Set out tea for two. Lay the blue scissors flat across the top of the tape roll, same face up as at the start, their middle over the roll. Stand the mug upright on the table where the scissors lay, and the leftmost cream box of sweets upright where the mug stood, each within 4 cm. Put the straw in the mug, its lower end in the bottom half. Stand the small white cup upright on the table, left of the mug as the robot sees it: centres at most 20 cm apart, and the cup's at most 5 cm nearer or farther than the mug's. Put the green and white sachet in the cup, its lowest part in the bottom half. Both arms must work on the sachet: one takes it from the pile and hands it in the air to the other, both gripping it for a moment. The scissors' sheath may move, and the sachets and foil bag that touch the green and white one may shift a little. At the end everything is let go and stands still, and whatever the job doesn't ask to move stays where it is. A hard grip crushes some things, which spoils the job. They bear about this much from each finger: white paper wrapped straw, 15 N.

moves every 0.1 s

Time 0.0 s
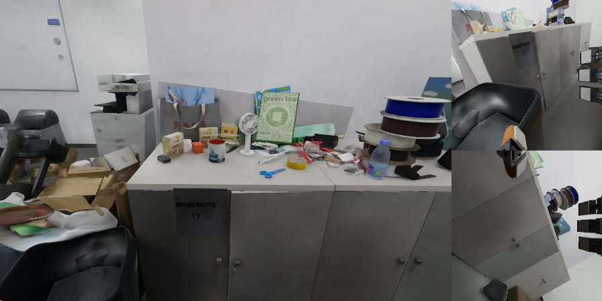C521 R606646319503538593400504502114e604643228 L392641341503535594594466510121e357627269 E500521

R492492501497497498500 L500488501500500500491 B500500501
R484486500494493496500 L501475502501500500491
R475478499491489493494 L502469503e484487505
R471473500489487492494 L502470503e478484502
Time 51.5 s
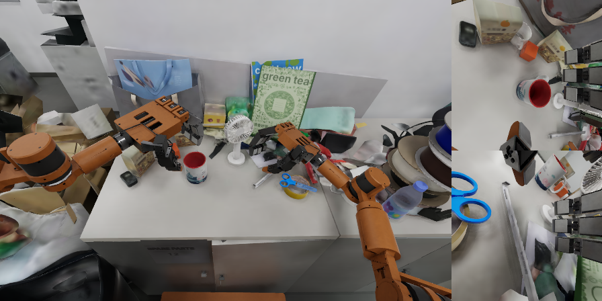C546 R537650379450581469503466406067e591631271 L465624363497599489489510599092e346578294 E500546

R498500499
R498501499
R498501498
R498500498
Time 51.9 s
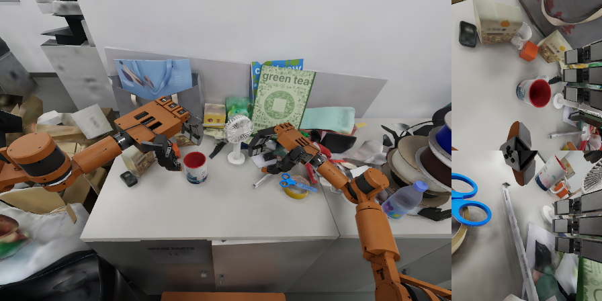C546 R537650379450581469503466406067e590631271 L465624363497599489489510599092e346578294 E500546

R498500499
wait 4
R501498501
R502495501
R502496502
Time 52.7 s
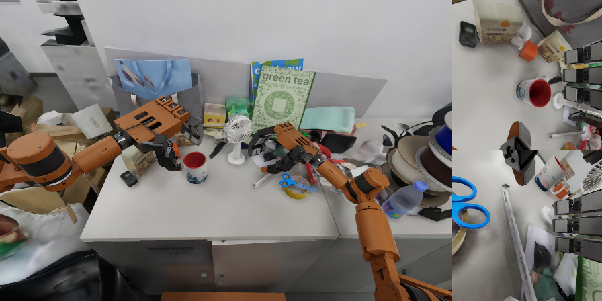C546 R536650379450581469503466406067e590632271 L465624363497599489489510599092e346578294 E500546

R503498502
R503499502
R503499502
R503499502
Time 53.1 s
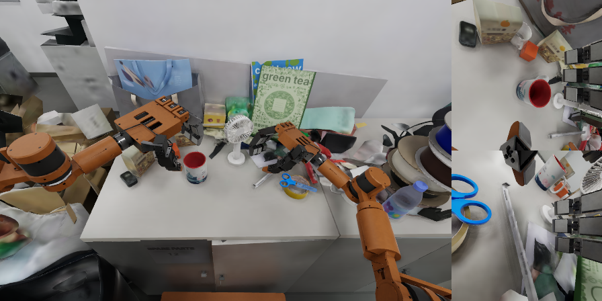C546 R538650379450581469502465406067e591631271 L465624363497599489489510599092e346578294 E500546

R502499502
R501500501
R502500501
R502499501
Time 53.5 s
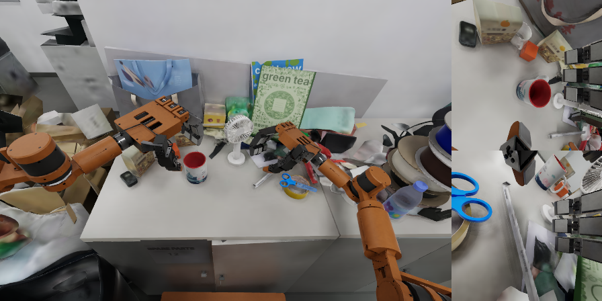C546 R538650380450581468503465406067e591631272 L465624363497599489489510599092e346578294 E500546

R502499501
R502499502
R502500502
R502500501
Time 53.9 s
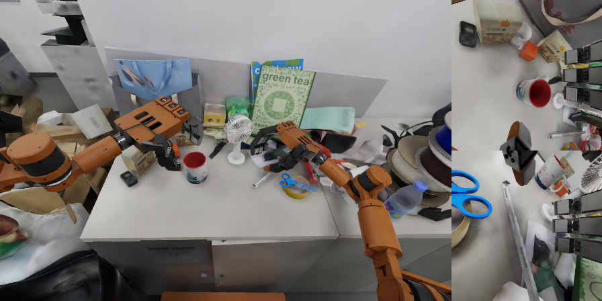C546 R539650380450581468503465406067e592631273 L465624363497599489489510599092e346578294 E500546

R502500501
R502500501
R501500501
R501500501
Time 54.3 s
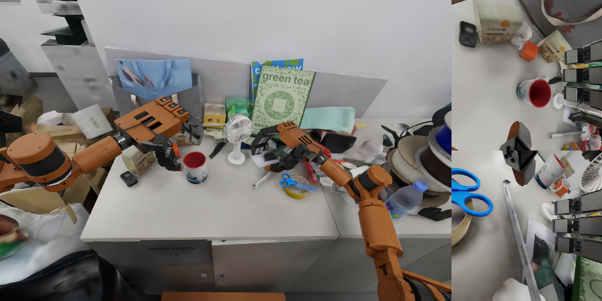C546 R540650380450581468503465406067e592631273 L465624363497599489489510599092e346578294 E500546

hold
hold
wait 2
R500501501
R500502500
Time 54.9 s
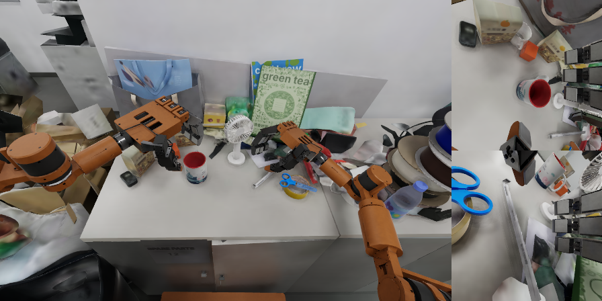C546 R540650381450581468503465406067e592631273 L465624363497599489489510599092e346578294 E500546

hold
R500502500
hold
R500502500
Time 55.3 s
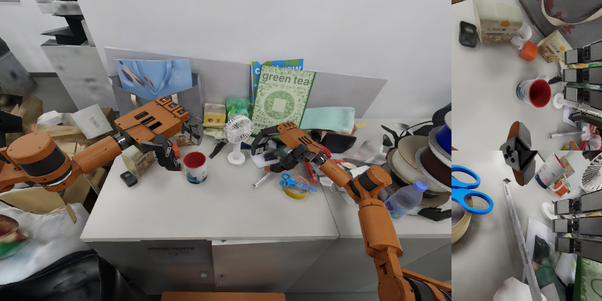C546 R540651381450581469503465406067e592631273 L465624363497599489489510599092e346578294 E500546

hold
R500502500
hold
R500502500
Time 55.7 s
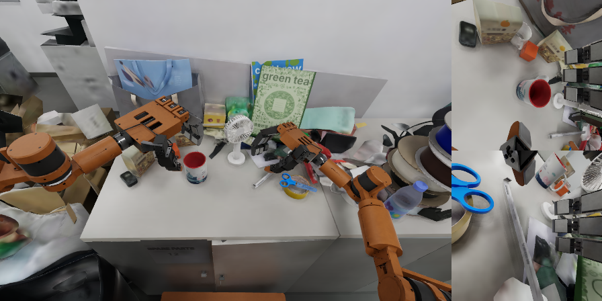C546 R540651381450581469503465406067e593630274 L465624363497599489489510599092e346578294 E500546

R500502500
R500502500
R500502500
R500502500
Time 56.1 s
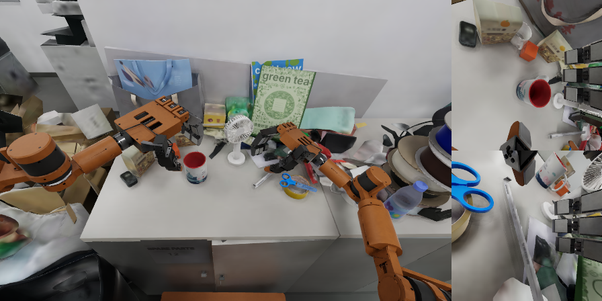C546 R540651381450581469503466406067e593630274 L465624363497599489489510599092e346578294 E500546

R500502500
R500502500
R500502500
hold
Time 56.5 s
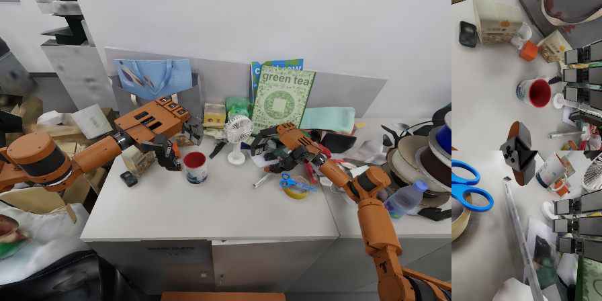C546 R539652381450581469503466406067e593630274 L465624363497599489489510599092e346578294 E500546

hold
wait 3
R498500498
R496500497
R495500496
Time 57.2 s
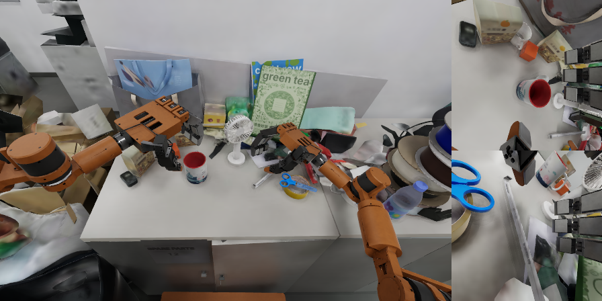C546 R539652381450581470502466406067e592631273 L465624363497599489489510599092e346578294 E500546

R494500496
R495500497
R496500497
R496500497
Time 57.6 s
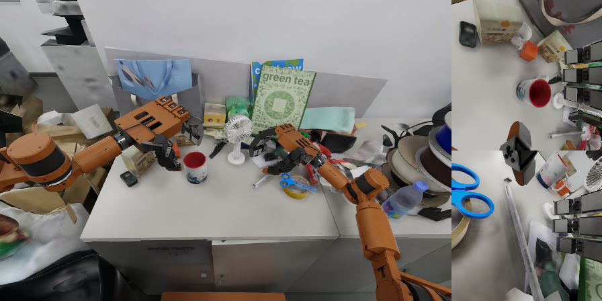C546 R538652379450581470502466406067e591631272 L465624363497599489489510599092e346578294 E500546

R495500497
R495500497
R496499497
R497500497
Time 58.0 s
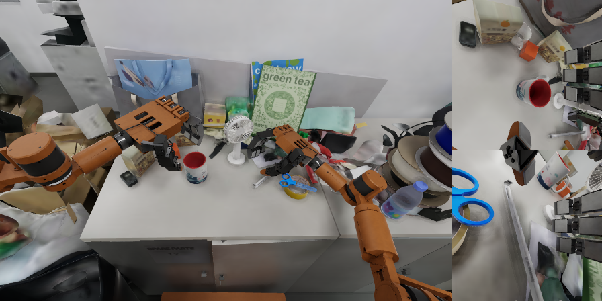C546 R536653378450581469502466406067e590632271 L465624363497599489489510599092e346578294 E500546

R497500498
R497500499
R497499498
R498499498
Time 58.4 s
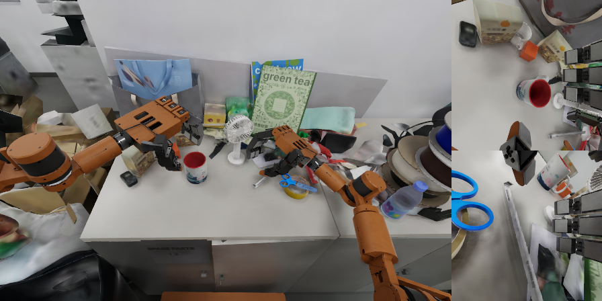C546 R535653378450581469502466406067e589632270 L465624363497599489489510599092e346578294 E500546

R498500499
R498500499
R498499498
R498500498
